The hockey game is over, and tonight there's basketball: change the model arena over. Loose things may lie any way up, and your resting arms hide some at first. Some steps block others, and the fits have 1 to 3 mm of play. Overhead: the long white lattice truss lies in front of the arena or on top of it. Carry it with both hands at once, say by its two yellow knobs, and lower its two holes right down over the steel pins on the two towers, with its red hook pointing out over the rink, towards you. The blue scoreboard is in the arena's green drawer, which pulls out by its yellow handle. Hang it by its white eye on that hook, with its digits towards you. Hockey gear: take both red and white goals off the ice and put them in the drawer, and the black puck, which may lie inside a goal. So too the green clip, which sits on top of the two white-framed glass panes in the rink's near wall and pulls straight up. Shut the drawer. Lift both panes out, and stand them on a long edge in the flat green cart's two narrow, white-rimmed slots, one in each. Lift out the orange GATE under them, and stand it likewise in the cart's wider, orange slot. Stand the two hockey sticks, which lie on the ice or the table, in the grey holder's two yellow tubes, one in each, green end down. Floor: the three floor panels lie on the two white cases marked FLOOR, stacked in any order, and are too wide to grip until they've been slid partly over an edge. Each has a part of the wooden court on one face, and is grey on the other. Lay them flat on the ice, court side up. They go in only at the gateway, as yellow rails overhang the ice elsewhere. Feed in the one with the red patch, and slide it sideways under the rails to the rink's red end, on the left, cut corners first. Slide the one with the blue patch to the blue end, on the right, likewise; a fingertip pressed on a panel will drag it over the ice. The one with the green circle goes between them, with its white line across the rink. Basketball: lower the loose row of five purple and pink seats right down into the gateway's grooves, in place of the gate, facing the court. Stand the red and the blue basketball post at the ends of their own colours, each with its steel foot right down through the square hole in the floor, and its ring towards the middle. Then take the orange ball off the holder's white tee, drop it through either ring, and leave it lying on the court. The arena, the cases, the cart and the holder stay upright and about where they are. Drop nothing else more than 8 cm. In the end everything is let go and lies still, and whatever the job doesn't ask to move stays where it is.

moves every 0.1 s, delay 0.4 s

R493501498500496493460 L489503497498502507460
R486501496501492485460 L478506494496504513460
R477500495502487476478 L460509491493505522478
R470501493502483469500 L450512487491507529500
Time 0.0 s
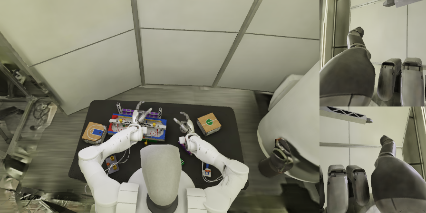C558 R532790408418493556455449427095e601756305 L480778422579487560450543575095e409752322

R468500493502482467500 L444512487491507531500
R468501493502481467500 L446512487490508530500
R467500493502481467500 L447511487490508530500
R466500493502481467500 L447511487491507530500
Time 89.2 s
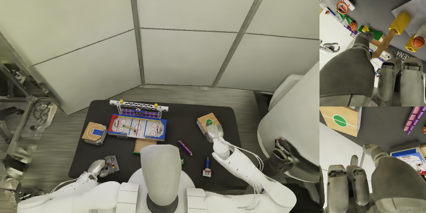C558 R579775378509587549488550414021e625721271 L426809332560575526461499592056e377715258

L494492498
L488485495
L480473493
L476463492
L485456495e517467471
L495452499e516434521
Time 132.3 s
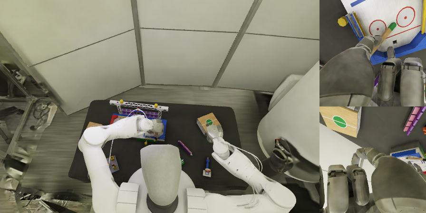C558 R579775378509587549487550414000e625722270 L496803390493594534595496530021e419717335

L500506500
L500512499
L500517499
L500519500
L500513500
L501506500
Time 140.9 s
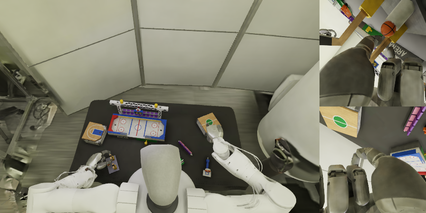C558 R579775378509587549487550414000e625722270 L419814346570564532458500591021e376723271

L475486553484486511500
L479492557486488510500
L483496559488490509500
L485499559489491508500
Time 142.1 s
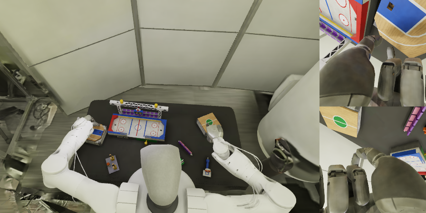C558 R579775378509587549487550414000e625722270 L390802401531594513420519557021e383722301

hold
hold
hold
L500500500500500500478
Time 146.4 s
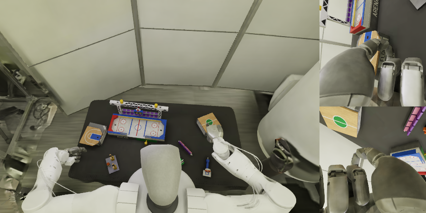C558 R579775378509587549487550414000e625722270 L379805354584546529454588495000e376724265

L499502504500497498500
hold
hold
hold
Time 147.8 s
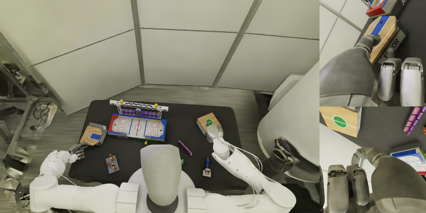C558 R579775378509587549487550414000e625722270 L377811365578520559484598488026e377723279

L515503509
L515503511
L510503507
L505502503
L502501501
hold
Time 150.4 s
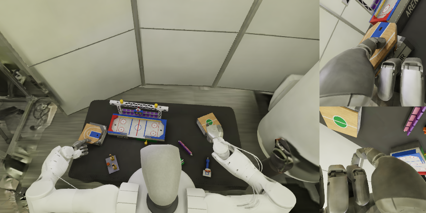C558 R579775378509587549487550414000e625722270 L387802369578520559484598487008e376723273

L561492504500497499495
L562503504
L561511504500498499495
L559519503
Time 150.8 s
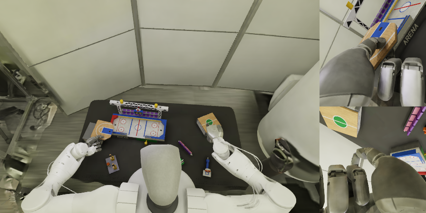C558 R579775378509587549487550414000e625722270 L408793371576520561485598487008e376724266

L557526503500499500495
L556530502500499500495
L554532502500499499495e524518554
L537522501e518518534
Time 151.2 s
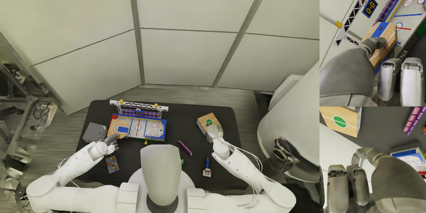C558 R579775378509587549487550414000e625722270 L437795374574518565487598486008e377723280

L521514499
L509505501
L503501501
hold
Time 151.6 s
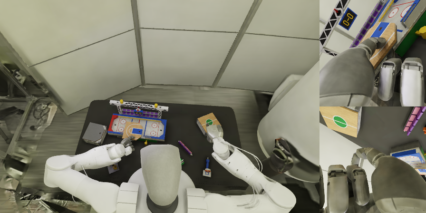C558 R579775378509587549487550414000e625722270 L458807376572518567488598486008e384726302

hold
hold
hold
hold
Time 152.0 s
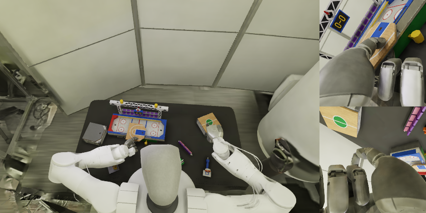C558 R579775378509587549487550414000e625722270 L462809376572518567488598486008e386728306

hold
L500502500500499498495
L500505499501499497495
L500510499
L500514500
L500513500
L500511499
L500507499
L500504500
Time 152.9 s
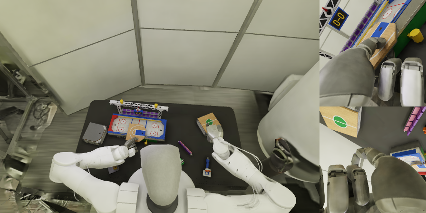C558 R579775378509587549487550414000e625722270 L462812376572515568491599487008e387729307

L500502500
hold
hold
hold
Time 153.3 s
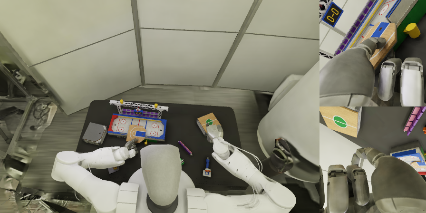C558 R579775378509587549487550414000e625722270 L462816376572515567491599487008e388731309

L500500500500500500524
L500500500500500500524
L500500500500500500516
hold
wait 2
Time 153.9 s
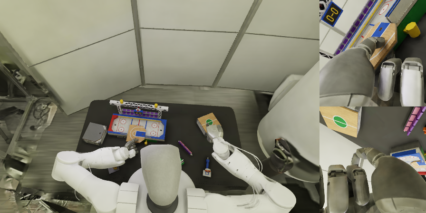C558 R579775378509587549487550414000e625722270 L462816376572515567491599487011e389731309

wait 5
L493499494
L485497487
L484493482503504504500
L488489479505508508500
L493486477508513513500
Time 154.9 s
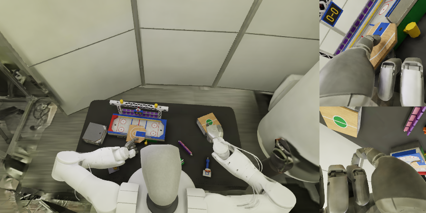C558 R579775378509587549487550414000e625722270 L462816375572515567491599487026e388731308

L497483477510516516500
L498480475513520520500
L497478473515524523500
L497480476515525524500
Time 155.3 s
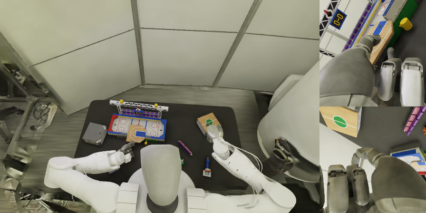C558 R579775378509587549487550414000e625722270 L457813367577518561481598494026e383727300

L497482480515524524500
L498485487515524524500
L498488492515524524500
L498492499516525524500
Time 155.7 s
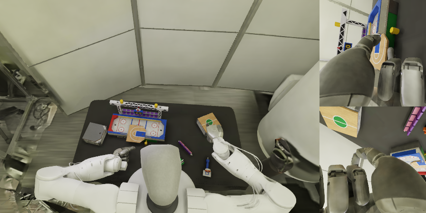C558 R579775378509587549487550414000e625722270 L457805357585532541457588520026e379723289

L499496504516525524500
L500500512515525524500
L500503518515525524500
L500507525515525525500
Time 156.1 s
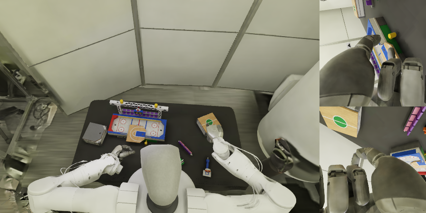C558 R579775378509587549487550414000e625722270 L456797351578560517444556561026e376723277

L500510530515525525500
L501512536516526524500
L502515540515526524500
L502517543515525524500
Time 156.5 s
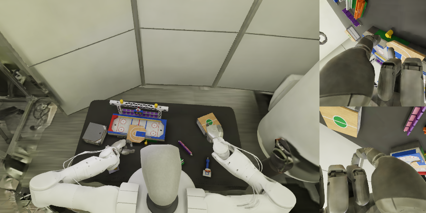C558 R579775378509587549487550414000e625722270 L456797357555583507459519589026e378722284

L502518545515525523500
L502514532510518517500e519502529
L502509520506511511500e512505516
L500505509503505505500
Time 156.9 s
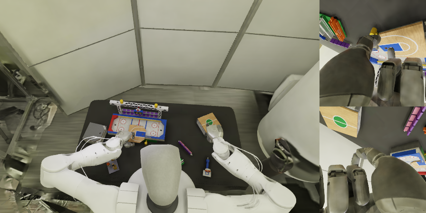C558 R579775378509587549487550414000e625722270 L456803374524596513495488599026e384719302

L501501502
hold
hold
L500502500500500500472
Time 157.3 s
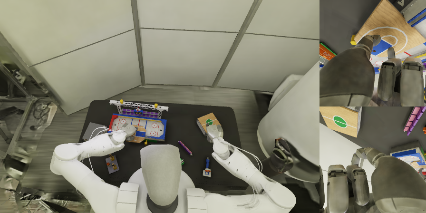C558 R579775378509587549487550414000e625722270 L457808386506597522522477595026e391719313

L500505500500500500472
L500507500500500500495
L500509500
L500507500
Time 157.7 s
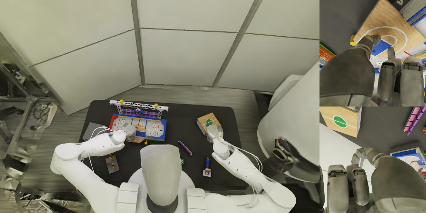C558 R579775378509587549487550414000e625722270 L457808386505597523523477595016e391719314

L500504500
hold
hold
hold
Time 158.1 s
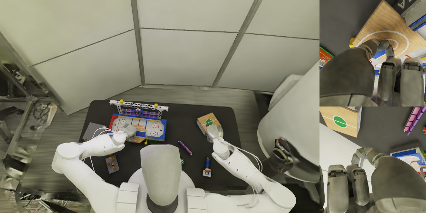C558 R579775378509587549487550414000e625722270 L457811386506597522523477595000e392720315

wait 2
L500501500
L500503500
L500504500
L501504506
L502504512
L502503512
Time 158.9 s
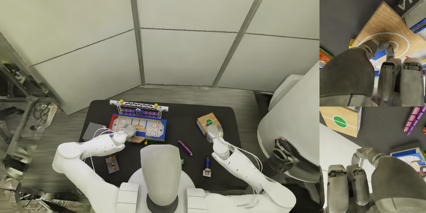C558 R579775378509587549487550414000e625722270 L457812386506597523523477595000e393721316

L500506512e507504508
L502504509
L501503510
L502503512
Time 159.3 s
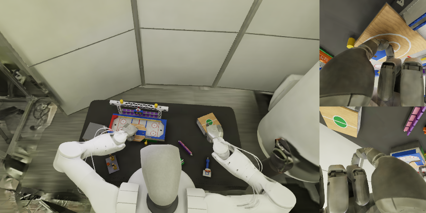C558 R579775378509587549487550414000e625722270 L458812389506597523522476594000e394721317

L500503506
L500506512e508504507
L502505514e509504508
L503504514
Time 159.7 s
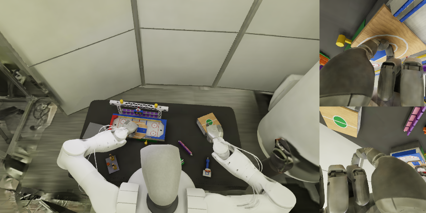C558 R579775378509587549487550414000e625722270 L459812394506597524523475594000e397722320

L500506508e507503506
L501503504
L500510508e509505507
L502506505
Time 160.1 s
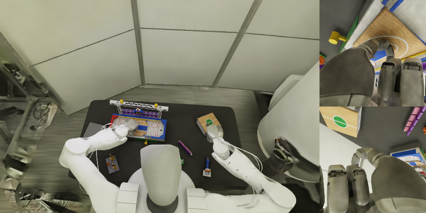C558 R579775378509587549487550414000e625722270 L459813399506597524522476594000e398722322

L500511506e508506506
L502506503
L500500500500500500500
L500500500
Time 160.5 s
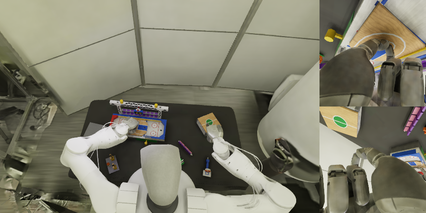C558 R579775378509587549487550414000e625722270 L459812401506597524522475594000e399723323

L498504494
L499502494
L499501497
hold
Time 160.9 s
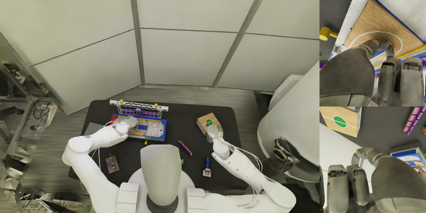C558 R579775378509587549487550414000e625722270 L460812403507597524522475594000e401723324

hold
hold
R490507504497499504500 L499497499
R479515509494499507500 L499492500
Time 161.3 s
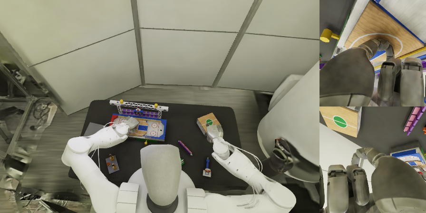C558 R579775378509587549487550414000e625722272 L459813402507597525522474594000e400723323

R462522514492498509500 L485480496501497500500
R450526517490497512500 L471471492503495500500
R443525515491496511500 L454471488505492500500
R441522514492497510500 L445473485507491500500
R440519512492498509500 L441473484507490500500
R439517511493498508500 L441473483507490499500
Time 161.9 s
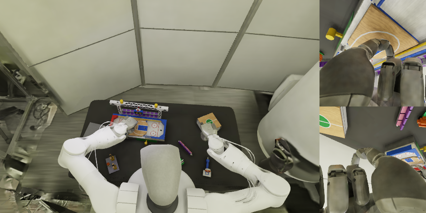C558 R568783383498592540484539409000e622721283 L455807400506597525520474594000e396721318

R438516510494497507500 L441473483507491499500
R438516509495498506500 L441473483506491500500
R438514508495498506500 L442473483506490500500
R437513508495498506500 L442473483507490499500
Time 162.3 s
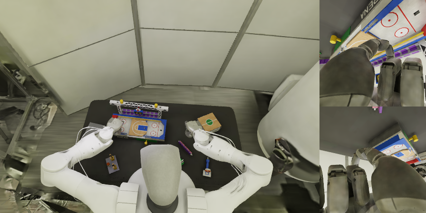C558 R543791388483595528482525405000e612723303 L432796392501594535508465593000e382719298

R437513508495498506500 L442473482507490499500
R437511507496498506500 L443474482507490500500
R437512506495498506500 L458481487505493500500
R437512506495498505500e448509519 L472488492503496500500e503498484
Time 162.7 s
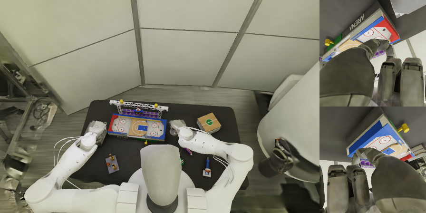C558 R517798392474595519483515403000e597728319 L407784384496590543496457590000e376724272

R437512506495498505500e444508516 L487494497e500494495
R436510507496499505500 L497499499
R460517502498499503500
R483522498
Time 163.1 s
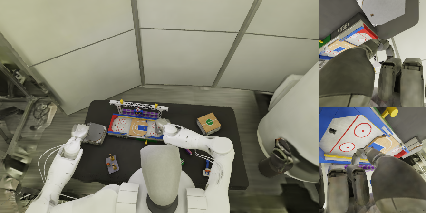C558 R494802395467593513483507402000e580732329 L388776378491587549486450586000e378730255

R497515500
R498506499
R500502500
hold
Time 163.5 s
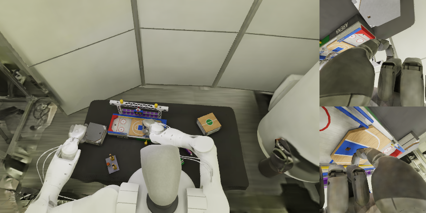C558 R471809396461592507485501401000e559737332 L385775377490586550485449585000e378728254

Re498496501
Re498496501
hold
hold
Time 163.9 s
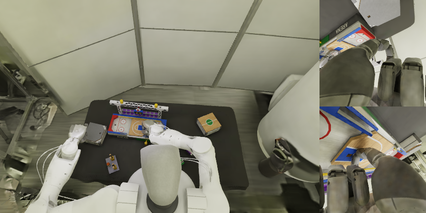C558 R470812396461592507485501401000e557739332 L385774377490586550485449585000e378728254

hold
R500501500
R500501503
R500502505
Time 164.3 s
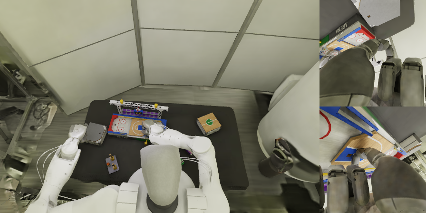C558 R470812396461592507485501401000e557738332 L385774377490586550485449585000e378728254

R501502504
R501503502
R501502502
R502502502
R508502501
R514501499
